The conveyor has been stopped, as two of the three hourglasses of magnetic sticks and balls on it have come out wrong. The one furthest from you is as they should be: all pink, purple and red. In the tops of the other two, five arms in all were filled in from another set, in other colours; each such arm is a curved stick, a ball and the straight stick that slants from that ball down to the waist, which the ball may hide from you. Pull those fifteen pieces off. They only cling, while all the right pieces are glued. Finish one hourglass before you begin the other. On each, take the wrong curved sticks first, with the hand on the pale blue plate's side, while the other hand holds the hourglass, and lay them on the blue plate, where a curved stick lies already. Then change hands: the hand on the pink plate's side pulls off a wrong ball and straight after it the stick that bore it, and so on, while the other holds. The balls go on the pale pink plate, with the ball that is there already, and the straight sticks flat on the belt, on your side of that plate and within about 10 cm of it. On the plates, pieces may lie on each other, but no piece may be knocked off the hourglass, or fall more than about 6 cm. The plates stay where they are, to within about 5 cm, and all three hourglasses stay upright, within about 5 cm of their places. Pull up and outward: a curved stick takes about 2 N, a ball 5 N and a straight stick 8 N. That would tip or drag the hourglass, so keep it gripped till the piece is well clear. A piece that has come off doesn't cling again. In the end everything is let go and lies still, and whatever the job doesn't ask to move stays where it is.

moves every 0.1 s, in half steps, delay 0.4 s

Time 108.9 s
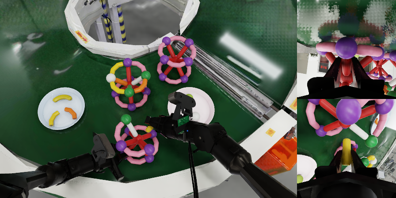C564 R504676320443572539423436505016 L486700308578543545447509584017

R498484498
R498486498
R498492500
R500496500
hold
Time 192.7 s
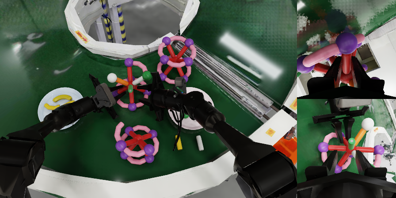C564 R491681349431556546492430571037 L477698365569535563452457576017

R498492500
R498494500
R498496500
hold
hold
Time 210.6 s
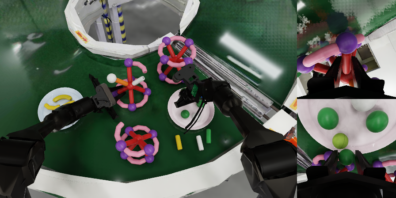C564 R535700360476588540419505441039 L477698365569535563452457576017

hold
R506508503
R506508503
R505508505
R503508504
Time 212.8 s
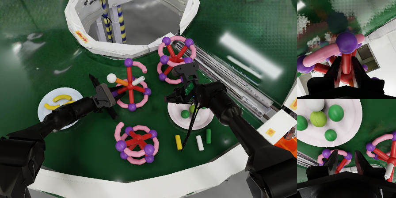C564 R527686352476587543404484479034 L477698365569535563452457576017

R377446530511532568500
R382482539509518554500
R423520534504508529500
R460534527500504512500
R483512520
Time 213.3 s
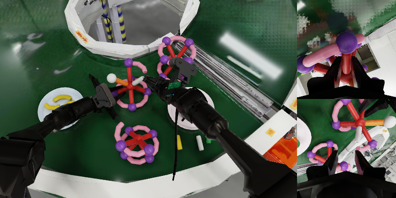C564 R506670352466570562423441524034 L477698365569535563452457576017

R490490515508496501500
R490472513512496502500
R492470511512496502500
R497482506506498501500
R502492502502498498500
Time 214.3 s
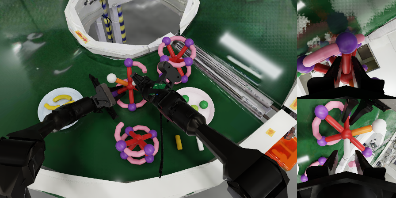C564 R494678356462568563436432535034 L477698365569535563452457576017

R501490504
R501490504
R501490504
R501492504
R502494502
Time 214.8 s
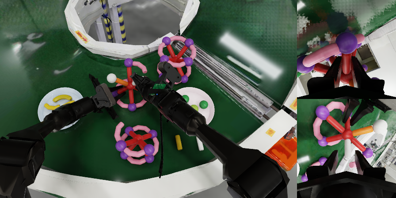C564 R494678356462568562435432535034 L477698365569535563452457576017

R500494502
R500494500
R500496500
hold
hold
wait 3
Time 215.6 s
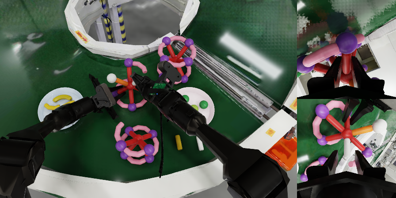C564 R495678356462568563435432534034 L477698365569535563452457576017

hold
hold
hold
R495508507
R492516515
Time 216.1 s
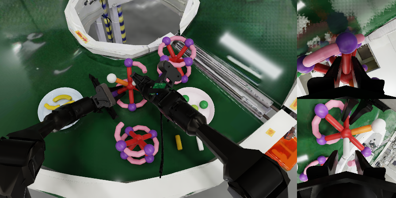C564 R495677356462567563435432533034 L477698365569535563452457576017

R484528528
R479538538
R479540540
R481538538
R486528528
R489518521
R492508511500502500466
R495502507500502500466
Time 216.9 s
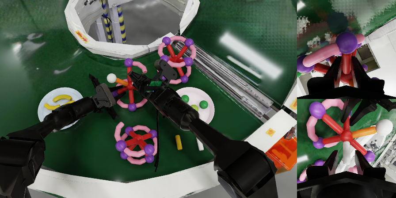C564 R492683361462568563435432534034 L477698365569535563452457576017

R497500506500502500480
R500502502500500500484
R500504502500500500484
R500502502500500500484
R506498503
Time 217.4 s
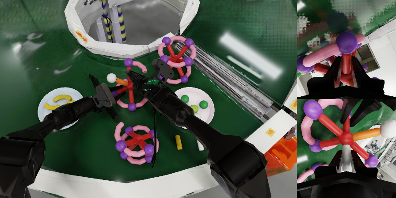C564 R490686364462567563435432534017 L477698365569535563452457576017

R510492501
R518482500
R524472499
R531454492
R538438485
R537430481 L496502501
R531426480 L487508506
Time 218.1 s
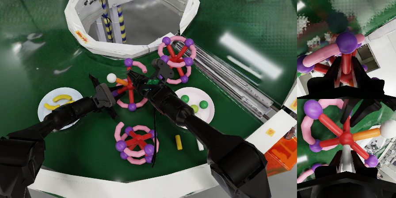C564 R490686364462567563435432533017 L477698365569535563452456576017

R522438487506502503490 L479514509497492504490
R517448492506502503490 L474522513495492505490
R507476493 L494504503
R503498492 L515498492
R503502494 L519498490
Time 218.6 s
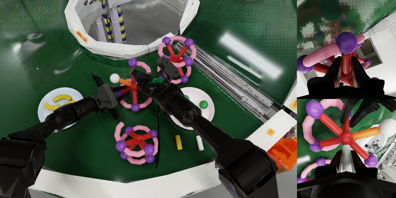C564 R495679362463569562435433535017 L479696364572533561454456577017

R503500494 L519498490
R501500494 L517496492
R501500496 L517498492
L515498492
L513498494
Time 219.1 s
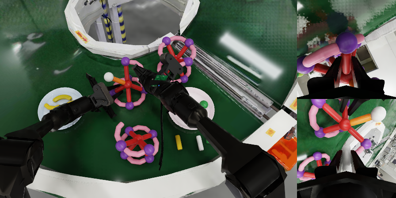C564 R496674361462567564436431534017 L474698366567535565451456575017

L509498495
L504498497
hold
hold
hold
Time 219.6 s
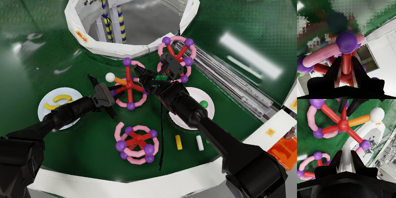C564 R496674361462567564436431534017 L476698366568535564452456576017

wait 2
R526484499493510505490
R552470501487518510490
R601494487465536518490
R632522475450548526490
R647552457441558535490
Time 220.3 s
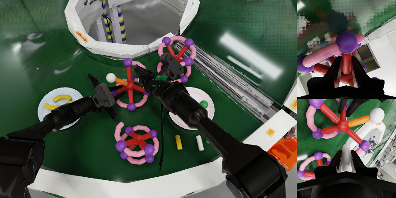C564 R496674361462567564436432534017 L476698365569535563452456576017

R649572443436564542490
R639578427435568548490
R628580416435570552490
R612580402436574558490
R599582390435576562490
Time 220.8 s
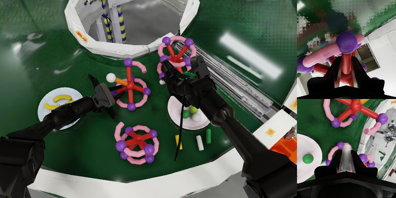C564 R518675356469577555460437566017 L476698365569535563452456576017

R580580381437580568490
R565578375438584573490
R542574380444582573490
R527572387450580572490
R506570406460562561490
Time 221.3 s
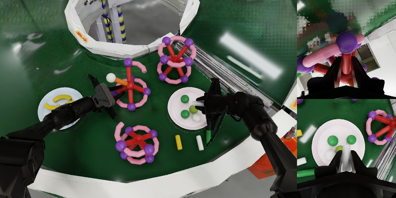C564 R545687338466584541521464591017 L476698365569535563452456576017

R496568423467546550490
R481568447475526537490
R469568458477512533490
R461558471482504528490
R461544477484502526490
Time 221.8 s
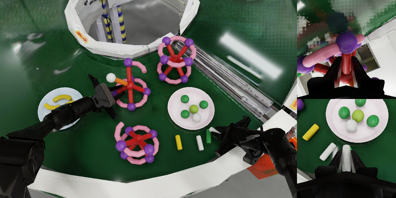C564 R557698317458580542573503569017 L476698365569535563452456576017

R462528479485500524514
R461516477483498524510
R507480491497502504508
R554450501511508481500
R544458502508506487500
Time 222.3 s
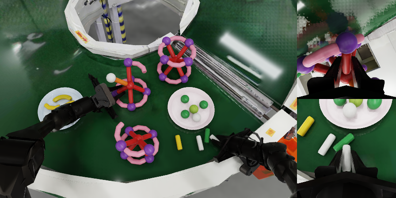C564 R558707314457579544579509561017 L476698365569535563452456576017

R513486496
R483508490490500515500
R473514488487500519500
R473514488487498519500
R473516488487498519500
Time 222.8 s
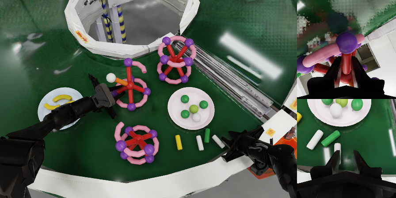C564 R567700315471580552581491558026 L476698365569535563452456576017

R475514491490498517500
R479510493492498513500
R484504496495500509500
R492500497
R496500499
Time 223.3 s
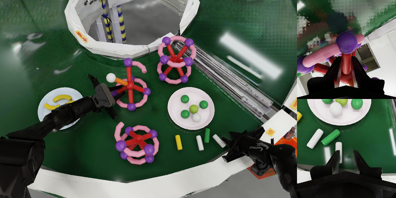C564 R567701315469581550581494559026 L476698365569535563452456576017

hold
hold
hold
hold
R490476515509484493500
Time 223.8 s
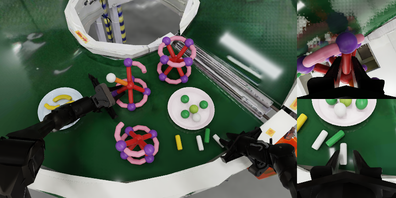C564 R565701314465581548581499559026 L476698365569535563452456576017

R482454532520468486500
R467434548531444476500
R456428555541426467500
R448430558548416460500
R446436557552412458500
R444438557556410457523
R442436559560412455523
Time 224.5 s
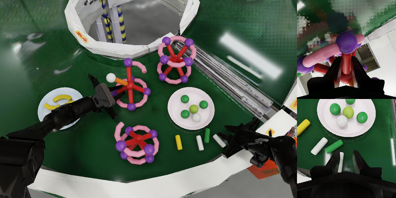C564 R562694320462578550569488571026 L476698365569535563452456576017

R436432558566414458513
R432430558568416459500
R428428555570416459500
R426428553572418459500
R425428549576420460500
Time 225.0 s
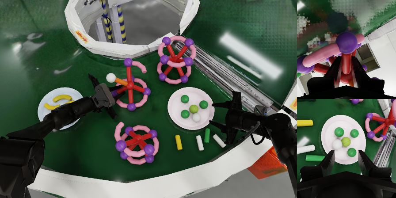C564 R552683332451572549509448585048 L476698365569535563452456576017

R421428546578422460500
R418426542582424460500
R414424541584424463500
R410424539587426465500
R408422536589428467500
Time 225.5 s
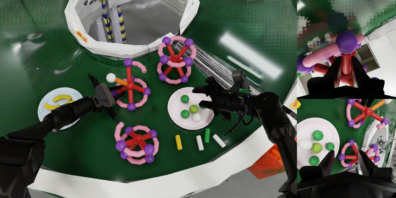C564 R539673343440565546450424541049 L476698365569535563452456576017

R403422532591430468500
R399420529593432470500
R392418526594434472500
R386418525598436475500
R376420526596444478500
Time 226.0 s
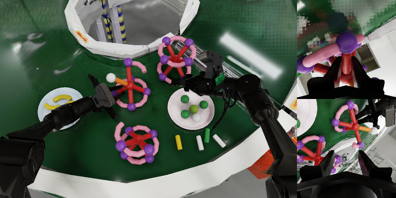C564 R522665353430558542429438467049 L476698365569535563452456576017

R369424527595450482500
R368434525580462490500
R372442522567472497500
R402466511540484501500
R429482503522492503500
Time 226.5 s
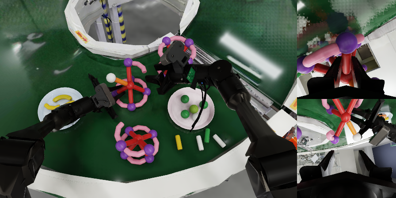C564 R498659359422551535453488412049 L476698365569535563452456576017

R466468502511498506500
R487446506511504509500
R499428506513506510500
R501420504515506510500
R501420504515506512500
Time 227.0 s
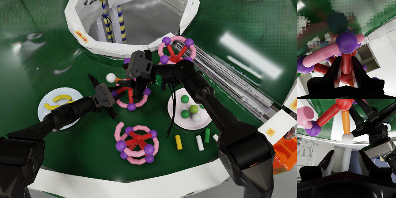C564 R475666360418549528476515404049 L476698365569535563452456576017

R502422502515506510500
R500480502504504503500
R496546501493498495500
R496560501489498494500
R496548499491498495500
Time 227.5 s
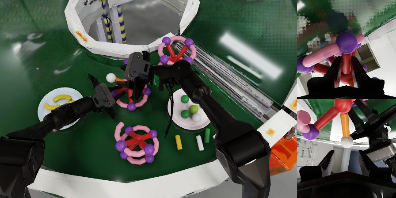C564 R474666361418549528476516404049 L476698365569535563452456576017

R498520498
R499504496
R499502496
R499500496
R499502496
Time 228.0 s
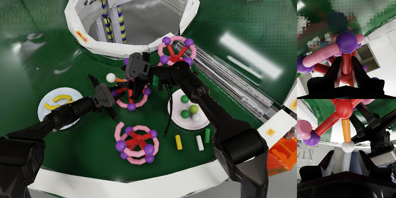C564 R474670362418550528476515404049 L476698365569535563452456576017

R499500496
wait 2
R492506501
R481510504
R466518510
R455524516
R457526517
R463526517
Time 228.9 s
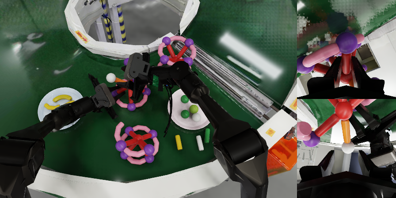C564 R474670362419551528476514404049 L476698365569535563452456576017

R474518515
R482512514
R492504511502502500468
R497498510502502500468
R499496506502502500480
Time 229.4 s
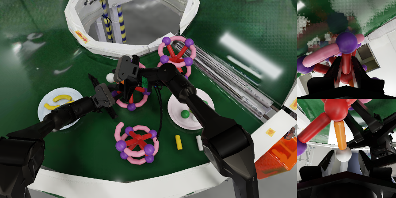C564 R465676362418552525478513403049 L476698365569535563452456576017

R501496504502500500486
R501496504502500500486
R501498504502500500486
R499492504
R496488503
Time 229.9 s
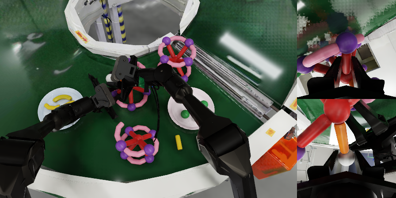C564 R464677364418551527477513404032 L476698365569535563452456576017

R494476503
R494464501
R496448499504500503490
R498432498505500505490
R499424496505500507490
R501416496507502509490
R499422496507502509490
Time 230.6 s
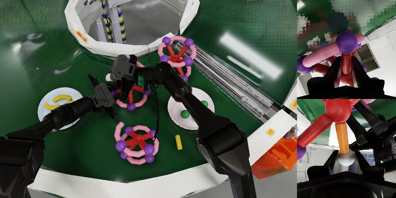C564 R464677364419553526477512403032 L476698365569535563452457576017

R500446498505502507490
R502474498
R502488500
R502488500
R502488500
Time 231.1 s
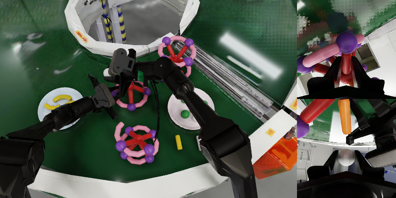C564 R463668364418551527477514404032 L476698365569534563452456576017

R502488500
R502492502
R502496502
hold
hold
R523480507500504498490
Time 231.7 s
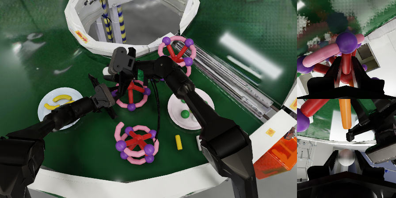C564 R463666364418550527477514404032 L476698365569534563452456576017

R547458512501506496490
R593470514495512489490
R629488517490516483490
R656520512485520478490
R664548507481520475490
R666570498479520475490
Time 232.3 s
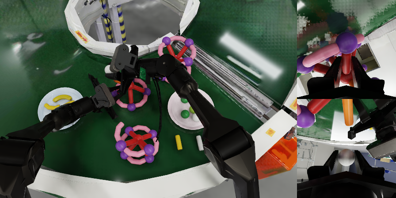C564 R467662364419551529475514404032 L476698365569535563452456576017

R665578489477518475490
R660588481477518475490
R657594474475516477490
R649604469475516477490
R646612467473514478490
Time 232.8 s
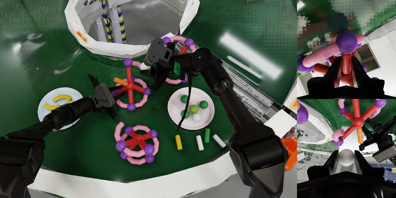C564 R499664366431564534464510407032 L476698365569535563452456576017

R631624471474514480490
R618634475474514482490
R586636475475510489490
R560638474475506493490
R532628472478500497490
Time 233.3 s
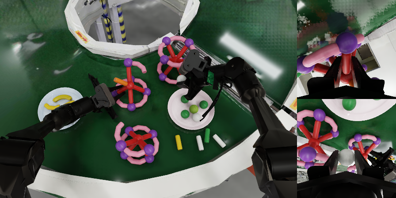C564 R530678361446578533451503413032 L476698365569535563452456576017

R510612471480498499490
R501586476486496500490
R499570480488496500490
R498550482490496501514
R498538482490496501511
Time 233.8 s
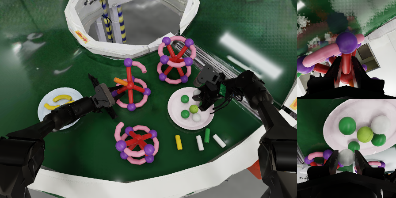C564 R545698357453584528445497417032 L476698365569535563452456576017

R509488489498498500507
R523442497508502499500
R519452494
R511484489
R502518484490494501500
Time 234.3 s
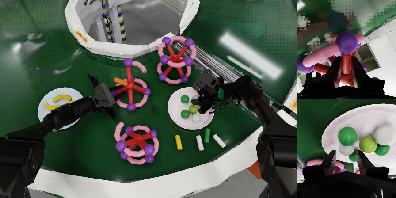C564 R545702357453584529444497417042 L476698365569535563452456576017

R500530484488494500500
R502530484488494500500
R502528488490496499500
R501522492492498499500
R501512496
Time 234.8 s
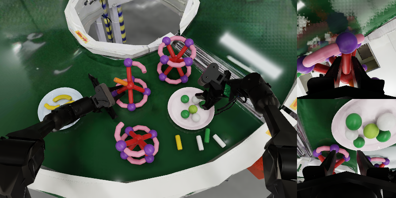C564 R547691358454581536442503419042 L476698365569535563452456576017

R498504500
hold
hold
hold
hold
